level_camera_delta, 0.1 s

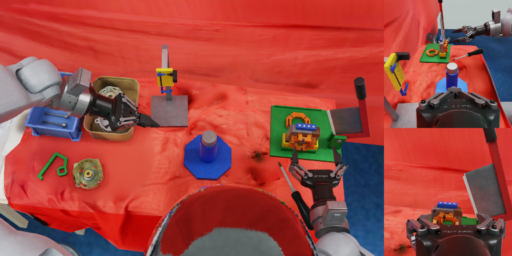R 313 990 465, 3 20 98, 100 -4 -2, 94. L -87 916 487, 82 57 -3, -3 0 -100, 0. Camera 1107, 0 89 46, 100 0 0

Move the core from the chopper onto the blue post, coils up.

R494511503498503502501 L500500500
